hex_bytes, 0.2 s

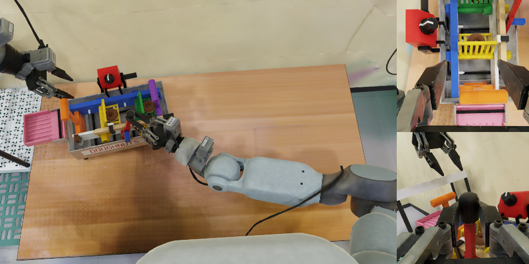R -185 754 358, -85 -12 51, 48 23 85, 22. L -345 703 418, 47 88 10, 22 -1 -98, 55. Camera 965, 0 92 38, 100 0 0

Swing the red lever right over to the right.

7FA81D7D97F6845834D9D800800800800800800728
